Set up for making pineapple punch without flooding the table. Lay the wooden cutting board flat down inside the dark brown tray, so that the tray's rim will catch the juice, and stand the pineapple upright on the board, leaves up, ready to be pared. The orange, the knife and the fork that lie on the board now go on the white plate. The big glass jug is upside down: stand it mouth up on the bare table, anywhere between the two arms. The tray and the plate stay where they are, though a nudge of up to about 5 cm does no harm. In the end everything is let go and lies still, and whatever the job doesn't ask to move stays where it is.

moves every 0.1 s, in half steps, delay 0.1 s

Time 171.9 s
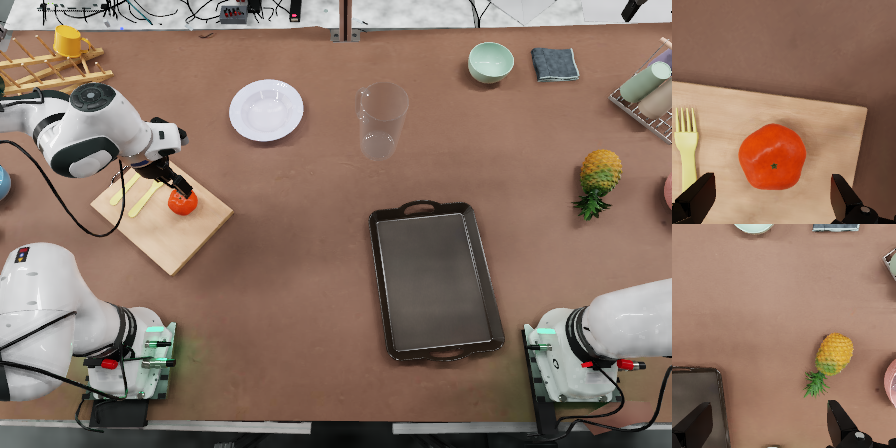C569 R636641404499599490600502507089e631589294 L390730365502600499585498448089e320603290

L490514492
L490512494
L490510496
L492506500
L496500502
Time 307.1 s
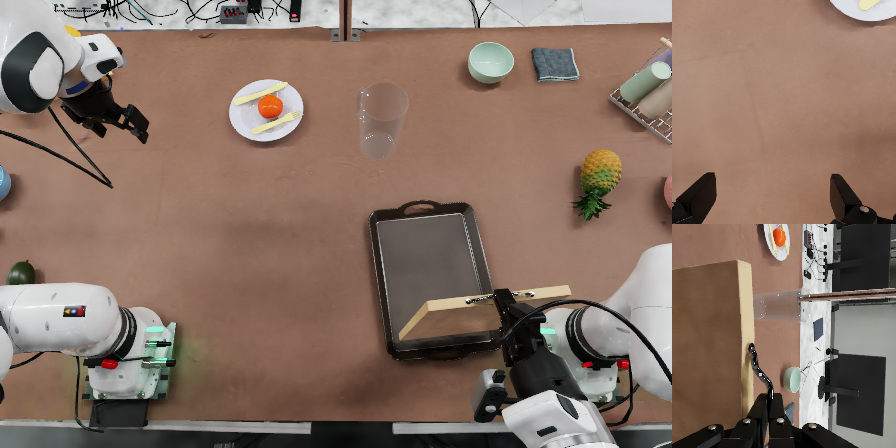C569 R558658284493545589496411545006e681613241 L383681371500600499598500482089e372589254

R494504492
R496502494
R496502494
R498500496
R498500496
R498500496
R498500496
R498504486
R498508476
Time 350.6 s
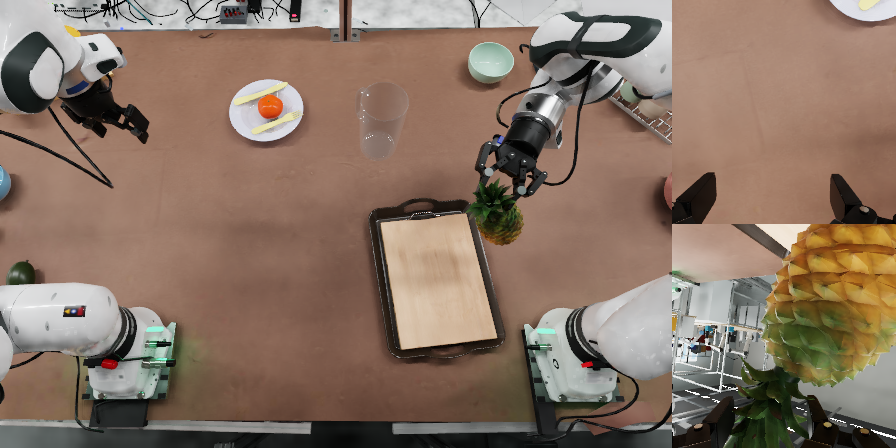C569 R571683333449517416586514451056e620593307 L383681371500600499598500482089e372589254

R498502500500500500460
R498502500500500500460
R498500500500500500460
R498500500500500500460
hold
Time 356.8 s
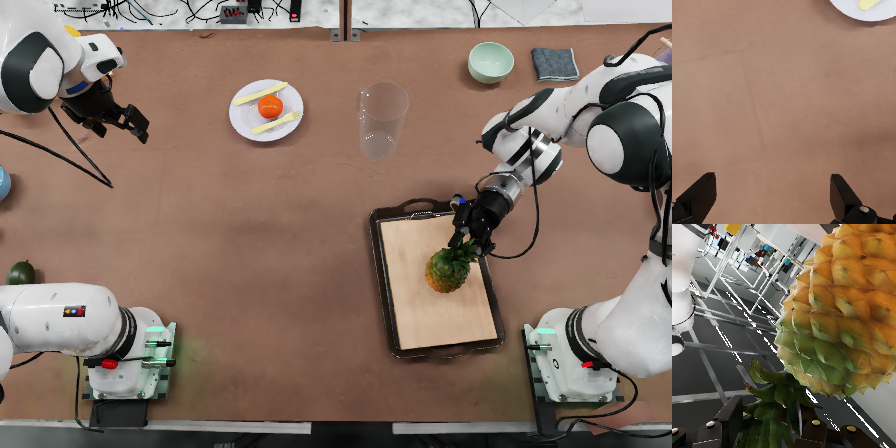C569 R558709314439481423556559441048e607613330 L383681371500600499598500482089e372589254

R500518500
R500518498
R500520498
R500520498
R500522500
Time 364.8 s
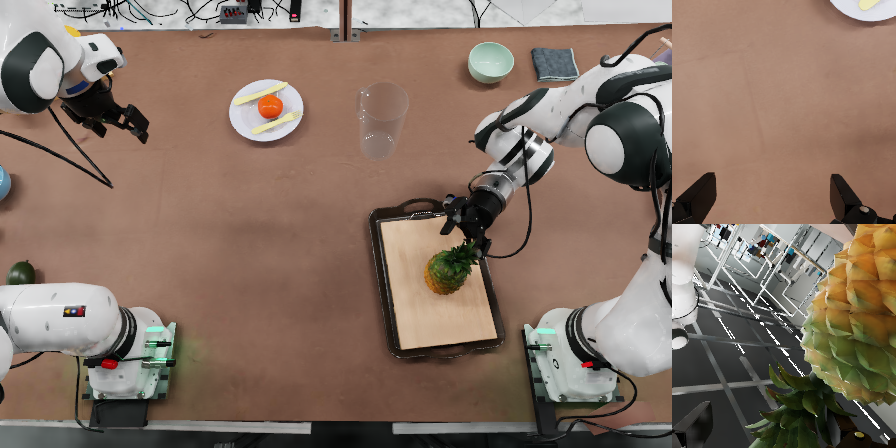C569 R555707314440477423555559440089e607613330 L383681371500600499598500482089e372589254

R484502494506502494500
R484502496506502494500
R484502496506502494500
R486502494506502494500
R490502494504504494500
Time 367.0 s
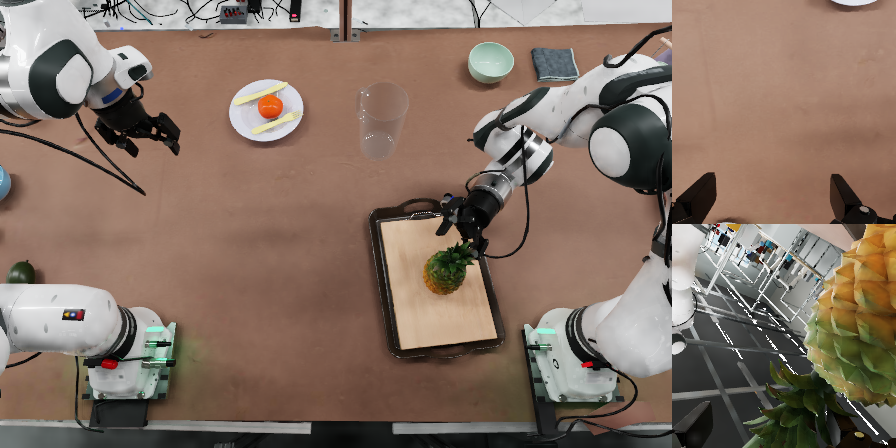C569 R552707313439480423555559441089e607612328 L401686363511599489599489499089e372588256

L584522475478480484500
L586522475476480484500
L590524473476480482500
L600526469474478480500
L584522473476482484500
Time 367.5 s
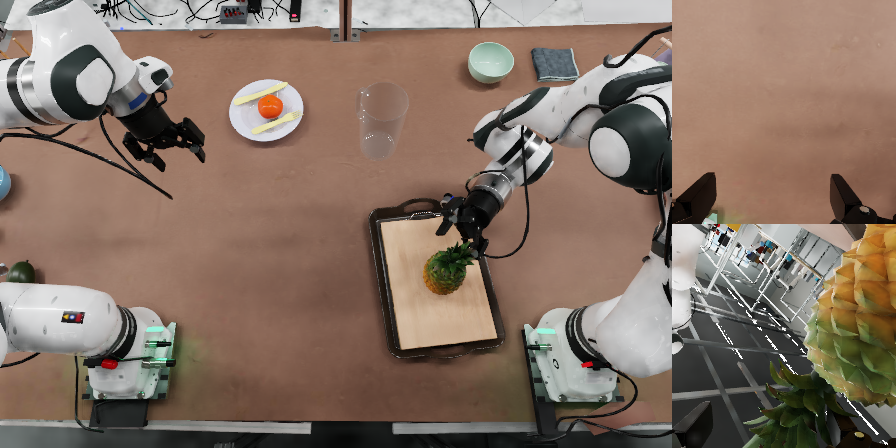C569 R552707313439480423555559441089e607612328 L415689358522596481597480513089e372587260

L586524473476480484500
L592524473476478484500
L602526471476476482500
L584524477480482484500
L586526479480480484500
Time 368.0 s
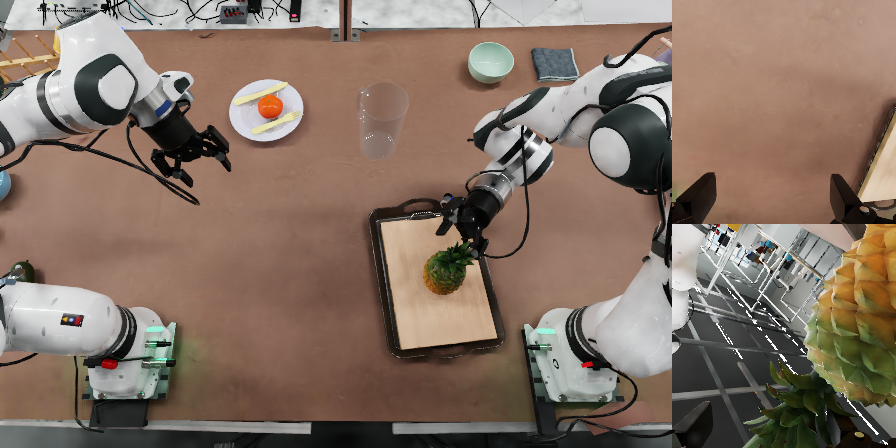C569 R552707313439480423555559441089e607612328 L429693351533590472593475527089e372587264

L590528479480478484500
L600530477478474482500
L584528481480480486500
L586528479480480486500
L590528479478478484500
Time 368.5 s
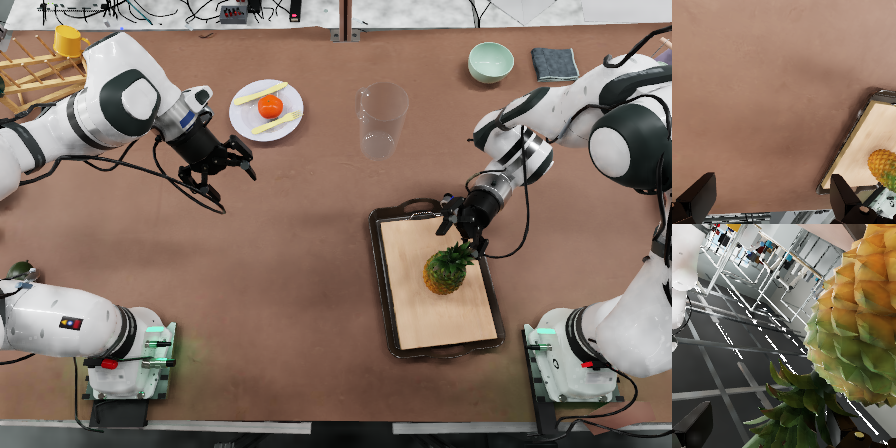C569 R552707313439480423555559441089e607612328 L443696346544584468587470540089e373586268

L600528475476474482500
L584526481480480486500
L584528479480480486500
L590528479480476484500
L600530475478474482500
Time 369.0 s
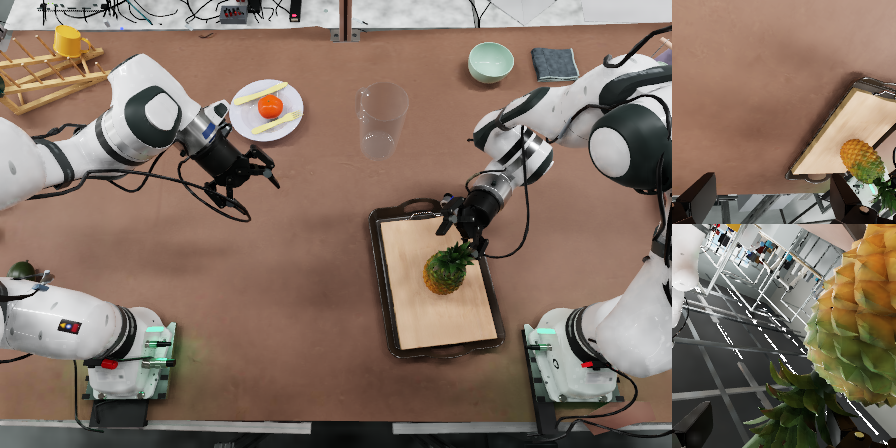C569 R552707313439480423555559441089e607612328 L456700341555576465579468553089e375586273

L582528479480480488500
L582528479480480488500
L588526479478478486500
L600528477476474484500
L582526481480480486500
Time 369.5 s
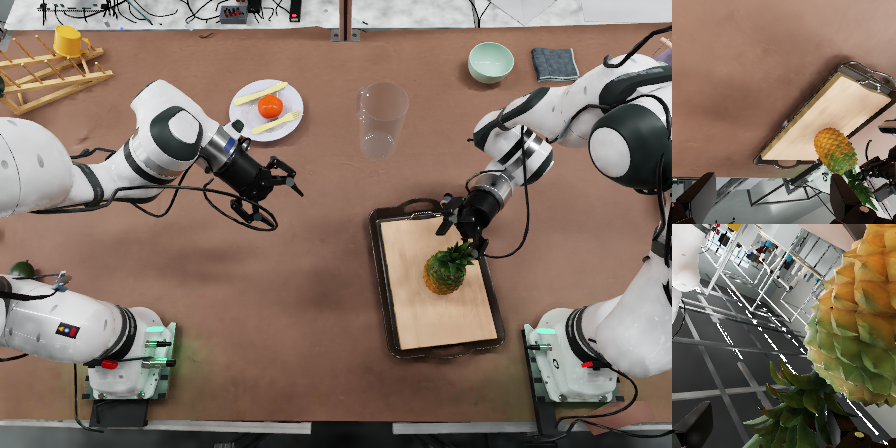C569 R552707313439480423555559441089e607612328 L471703336565567465568468566089e377586279

L582530479480480486500
L588528481480478484500
L600530479478476482500
L584528483482482486500
L588528483482482486500
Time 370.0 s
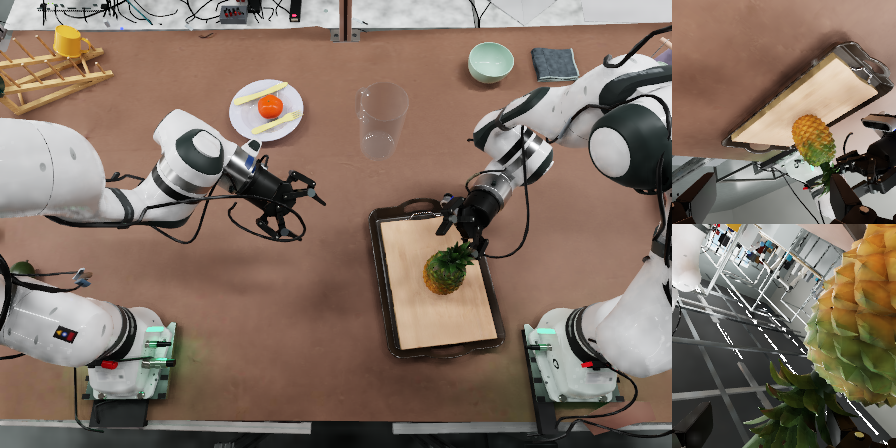C569 R552707313439480423555559441089e607612328 L484707330575557466556471577089e381587285

L596526487482480484500
L608528485480476482500
L592526487482482486500
L594530485482482486500
L598530487480478484500
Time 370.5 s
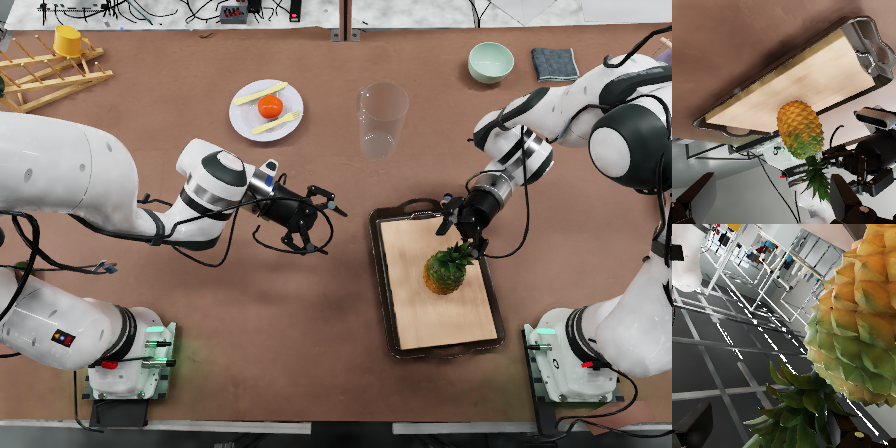C569 R552707313439480423555559441089e607612328 L497710324583548470545476586089e386589293

L606532485480476482500
L590530487482480486500
L594532487482480486500
L598530489480478486500
L608532485480476484500
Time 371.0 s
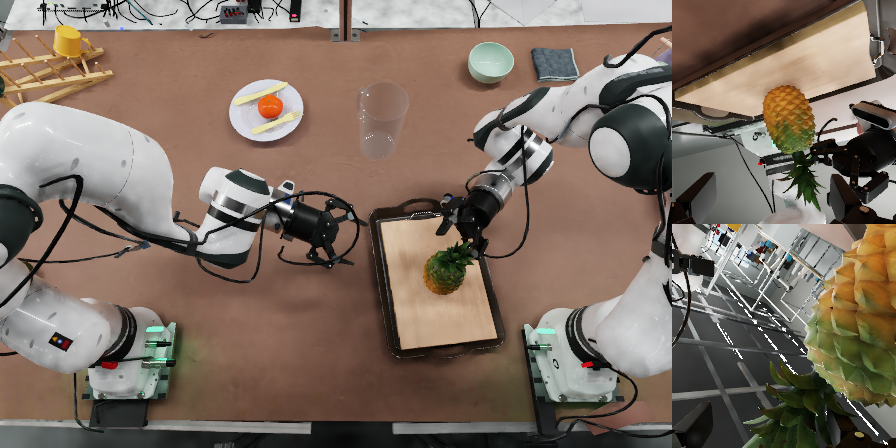C569 R552707313439480423555559441089e607612328 L510713320590537475533482593089e393594301

L592530485484480488500
L594532485482480486500
L592532487482478486500
L592528489482478486500
L580524491484482486500
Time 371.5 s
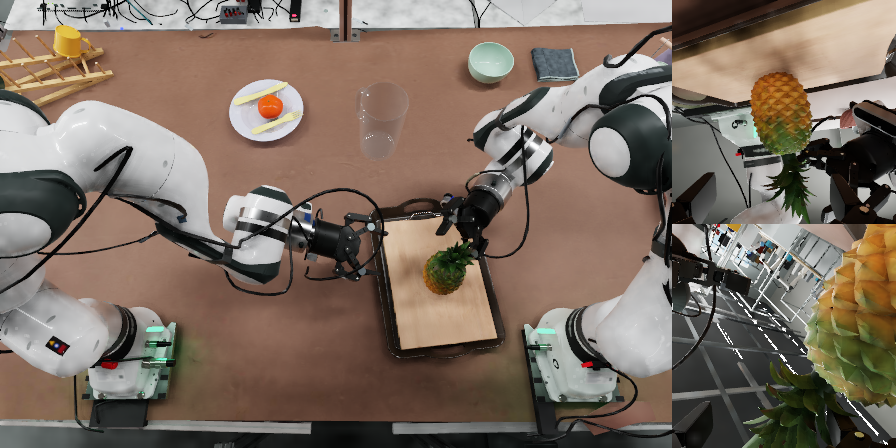C569 R552707313439480423555559441089e607612328 L524717315594528483521489597089e401600309

L572520494486484488500
L564516500486484488500
L558514502488486488500
L554512500490486490500
L548510502492488490500
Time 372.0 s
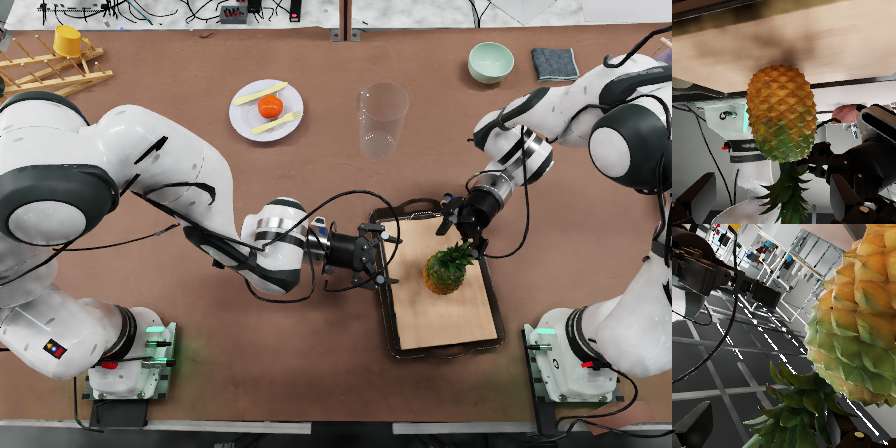C569 R552707313439480423555559441089e607612328 L533720312597523487514496599089e407606314

L540508504494490492500
L538508504494490492500
L538508506492488492500
L540508504492488492500
L538508502494490492500
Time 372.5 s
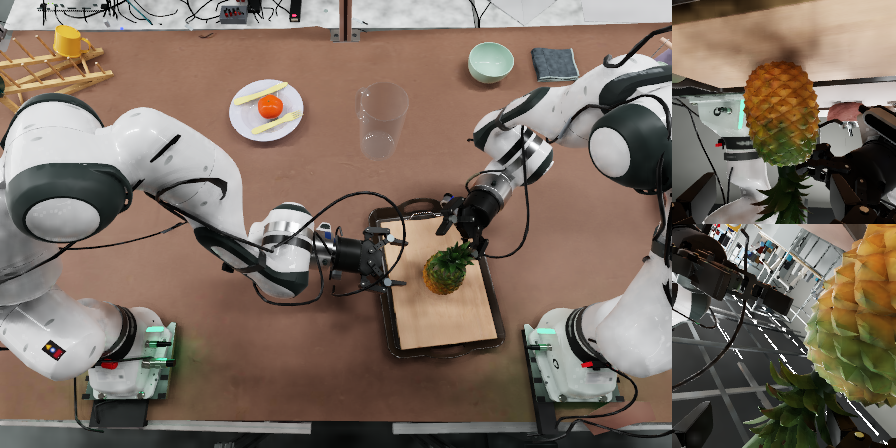C569 R552707313439480423555559441089e607612328 L536721311597520490511498599089e409608315

L532508504494492494500
L528506508496492494500
L524504510496492496500
L522504510496492496500
L522502510496492496500
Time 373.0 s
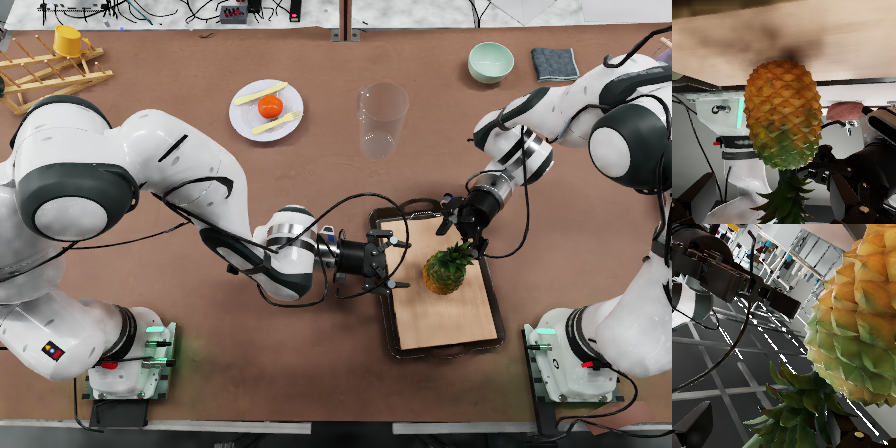C569 R552707313439480423555559441089e607612328 L538721311598519491510499600089e411610316

L518504506498494496500
L514506504
L508504502
L502502502
hold
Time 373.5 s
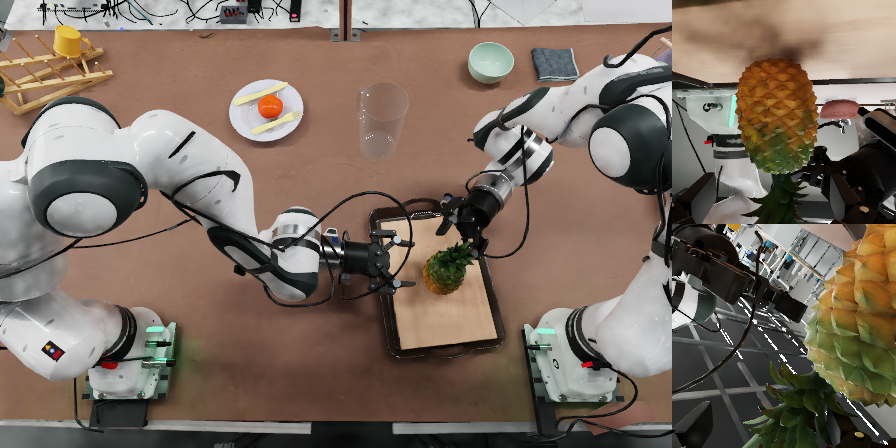C569 R552707313439480423555559441089e607612328 L541722312598517493507500600089e412612318

L496494500
L496494500
L496494500
L496494500
L496494500
L496494500
L496494500
L496494502
L496494502
L496496502
L496496500
L494498500
L494500498
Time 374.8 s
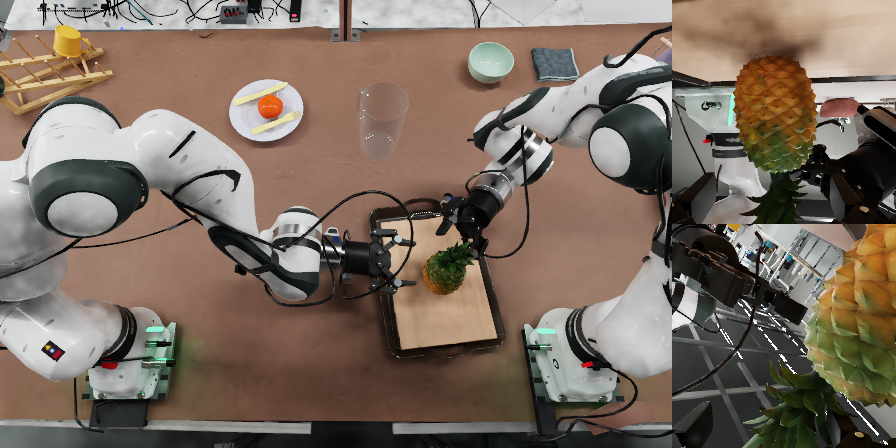C569 R552707313439480423555559441089e607612328 L541722312598517493507500600089e412612318

L494502498
L494504498
L496502498
hold
hold
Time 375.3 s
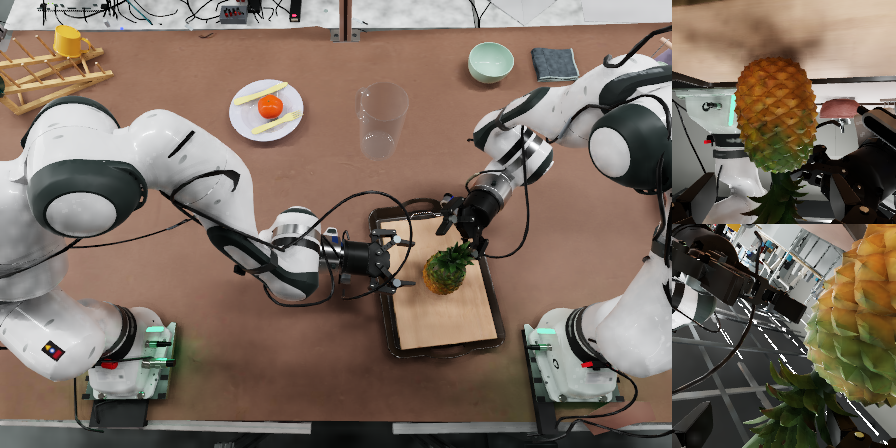C569 R552707313439480423555559441089e607612328 L541722312598517493507500600089e412612318

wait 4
L514502498
L528502498
L542502498
L556504498
L564508496
L570514496
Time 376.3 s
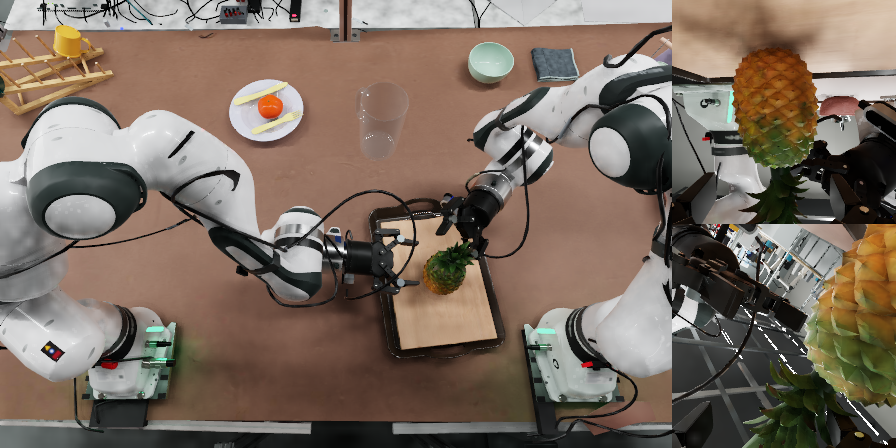C569 R552707313439480423555559441089e607612328 L543720312598516494507499600089e412612317

L572522496
L570530500
L558534504e536554526
L554536506e534554528
L548536506
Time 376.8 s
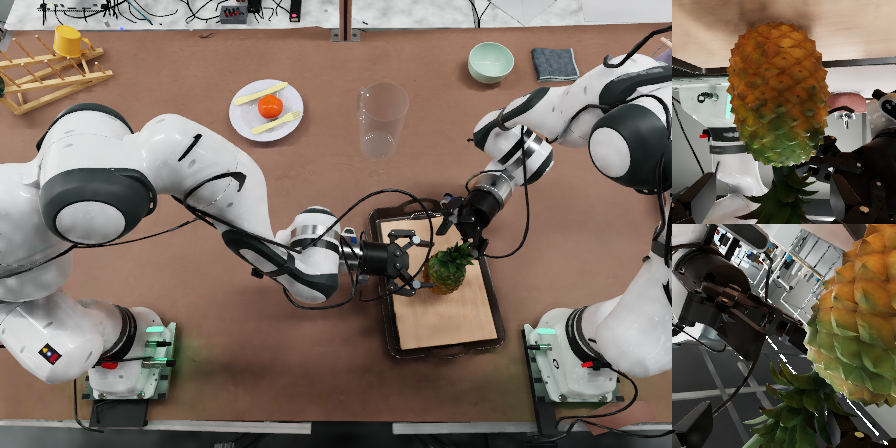C569 R552707313439480423555559441089e607612328 L551718310598516493507499600089e416614316

L548532506
L546530504
L546530502
L544530500
L544530500
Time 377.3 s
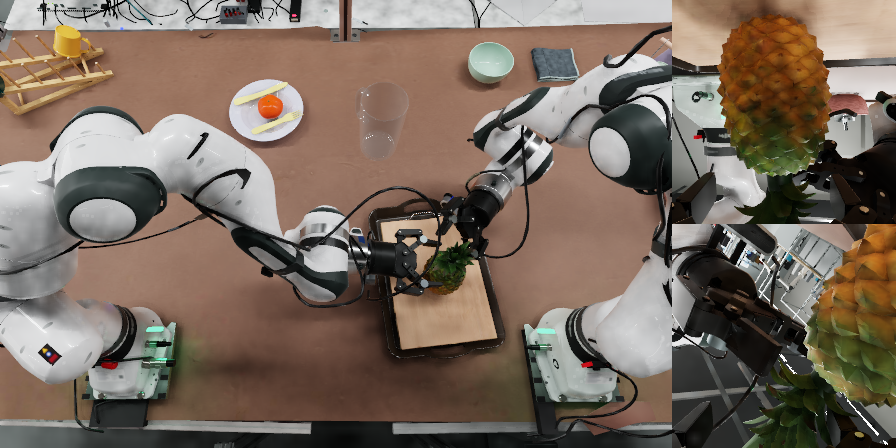C569 R552707313439480423555559441089e607612328 L555718310598516493507501600089e418617318

L538532502
L532532504
L526532506
L522532506
L522532506502500502460
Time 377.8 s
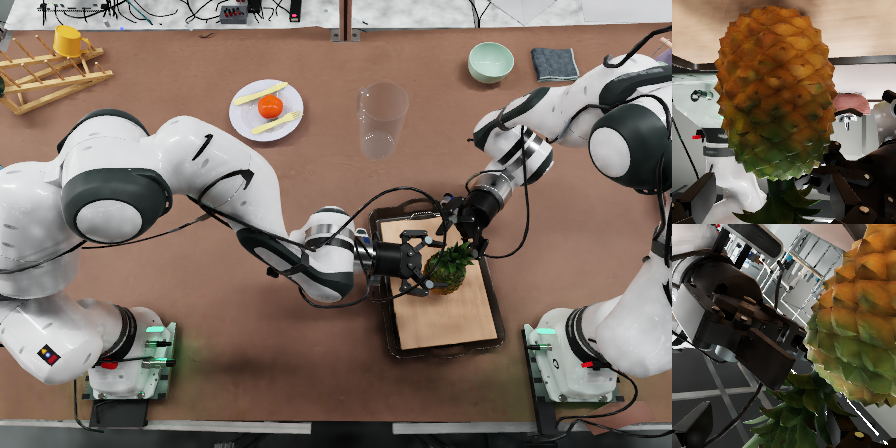C569 R552707313439480423555559441089e607611328 L558719310598516493507501600089e419619318

L520528504500500502460
L518522504500500500460
L512514502500500500460
L508514498500500500460
R496502498 L506514498500500500460
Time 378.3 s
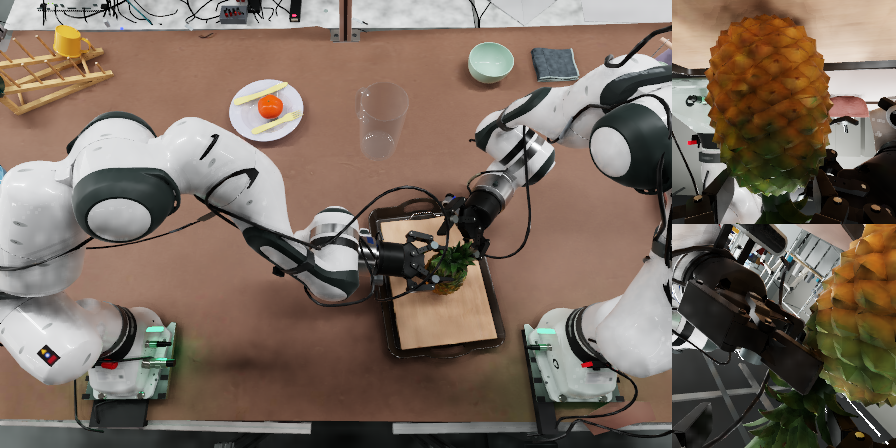C569 R553707313439480424555558440089e607611328 L560721311598517494506501600065e420621319

R496502498 L506514498500500500460
R496502498 L506514498
R496502498 L506514498
R496502498 L506514498
R496502498 L506514498
R496502498 L506514498
R496502498 L506514498
R496502498 L506514498
R496502498 L506514498
R496502498 L504514498
R496502498 L504514498
R496502498 L504514498
R496502498 L504514498
R494504498498498494500 L504512498
R494506498494496488500 L504512498
R492508498490496484500 L502512498
R492510498488494482500 L502512500
R492510498486494482500 L500512500
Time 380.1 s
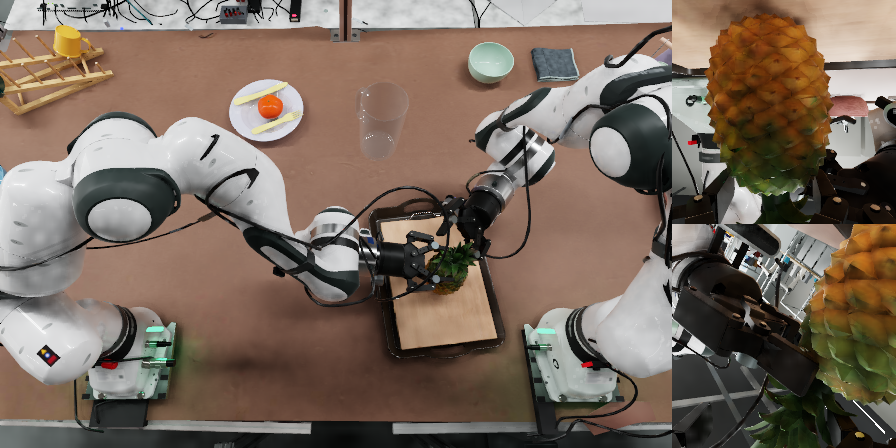C569 R553707313439481423558554440089e607611328 L560721311598517494507500600065e420621319

R492510500484494480500 L500510500
R492510500484494482500 L500510500
R492508502482496482500 L498510502
R500508504486496488500 L498510502
R506510508488498492500 L498510502
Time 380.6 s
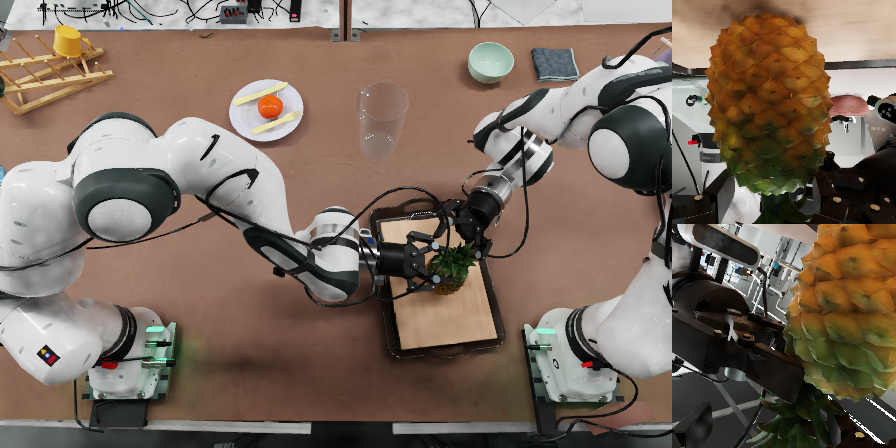C569 R552709313439483423566542438089e606611328 L560720311598517493507500600064e420621319

R514510510490500496500 L498510502
R520512512492500498500 L498510502e498510514
R526514514492500500500 L496512500e496510514
R532516514492498500500 L496512500
R536518516494498502500 L494512498
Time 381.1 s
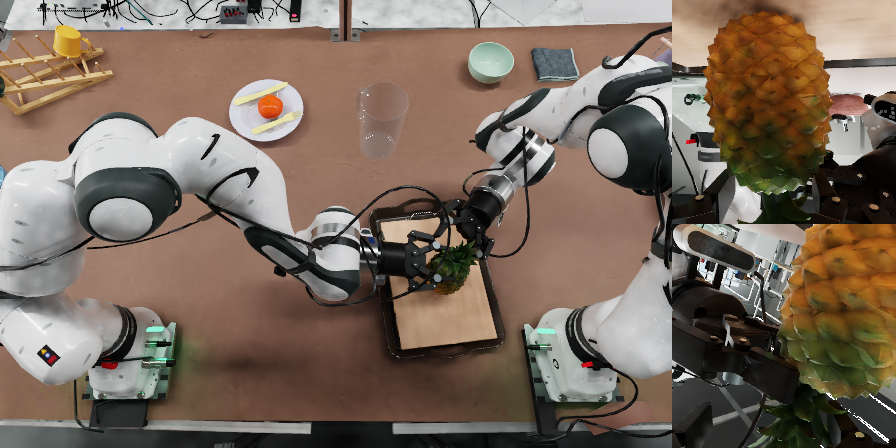C569 R553709314438483424567539437089e606612328 L561720311598516494506500600063e421622319

R540520518494496502500 L492512498
R546522522496496502500 L490514496
R552526528496496502500 L488514496
R554528534496496502500 L486516496
R552526540496496504500 L484516494
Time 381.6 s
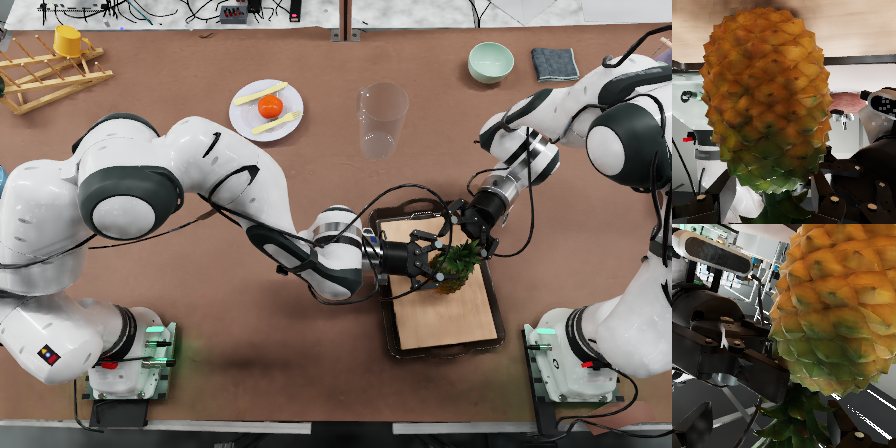C569 R557711315437484424567537436089e607613330 L562720311599515494506501600062e421623320

R546518536496496506500 L484516494
R540510528494494508500 L482516496
R530502516494494510500 L482516496
R530498514494492510500 L482516496
R530496514494492510500 L482516496e490504516
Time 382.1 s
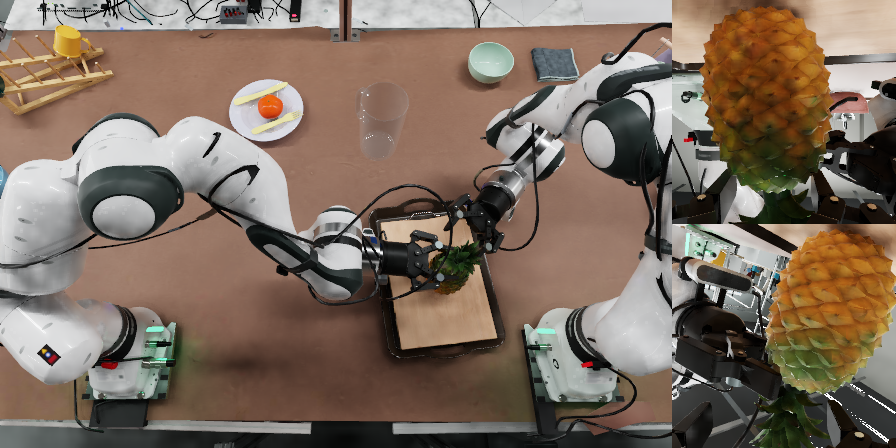C569 R561715320436486425567536436089e608616333 L562720311599515494506500600062e421623320

R534494516492494510500 L482516496e490504516
R534494516492494510500 L482516498
R532492514492494510500 L482518498
R528490510492494512500 L482518498
R524490506492494512500 L482518498
